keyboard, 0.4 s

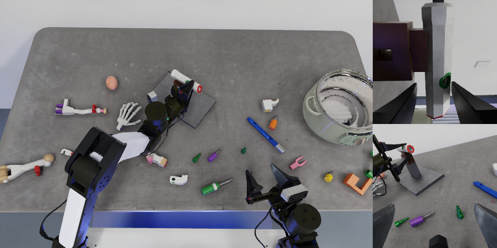R 231 788 227, -37 18 91, 89 34 29, 88. L 33 787 510, 60 1 80, 0 -100 1, 38. Camera 928, 2 90 43, 100 -2 0

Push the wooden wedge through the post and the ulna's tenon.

L> a14 f2 s14 j2
